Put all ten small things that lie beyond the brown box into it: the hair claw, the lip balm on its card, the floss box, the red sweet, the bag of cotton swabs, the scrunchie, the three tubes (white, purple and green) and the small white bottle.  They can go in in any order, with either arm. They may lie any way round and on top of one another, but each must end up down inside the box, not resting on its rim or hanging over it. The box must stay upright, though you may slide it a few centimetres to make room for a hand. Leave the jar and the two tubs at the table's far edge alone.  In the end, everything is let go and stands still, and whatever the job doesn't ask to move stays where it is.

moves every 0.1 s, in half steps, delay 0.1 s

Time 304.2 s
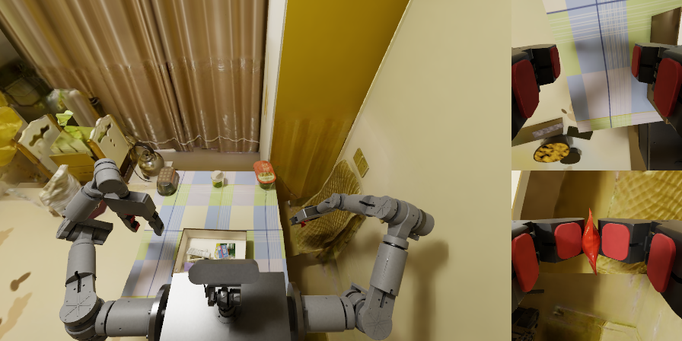C548 R581796425489594531595501531002e610643342 L382757379501600499598499482106e346692345

R462392513502490500500
R449400498500490500500
R430410493502488500500
R415428479502486500500
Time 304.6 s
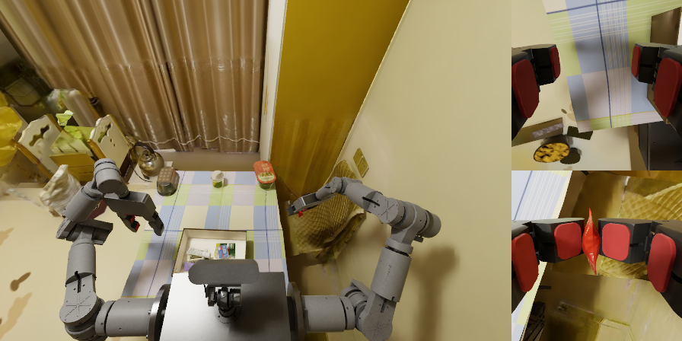C548 R572777426487594531593500538002e606636335 L382757379501600499598499482106e346692345

R405442477502488500500
R400456471500488500500
R397460466500486500500
R396462462502488500500
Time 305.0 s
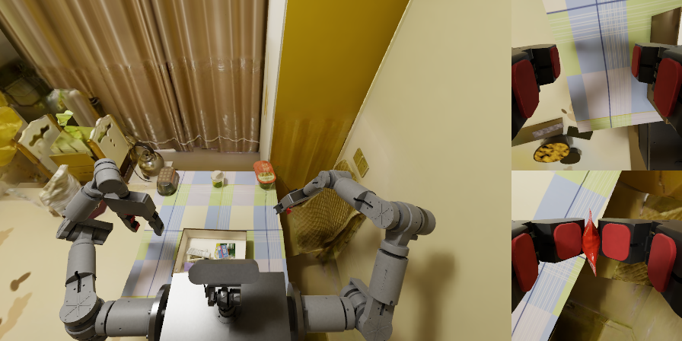C548 R551765421483594531588500547002e597630329 L382757379501600499598499482106e346692345

R400470455501488502500
R401476449501488502500e465486477
R404484439500490500500
R408492432500490500500
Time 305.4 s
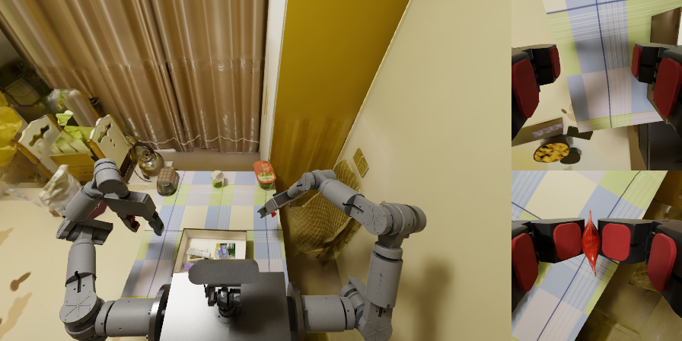C548 R527758410479593530584501555002e587627323 L382757379501600499598499482106e346692345

R410496429500490502500
R413500427500490502500
R413500427500492502500
R413500425500492502500
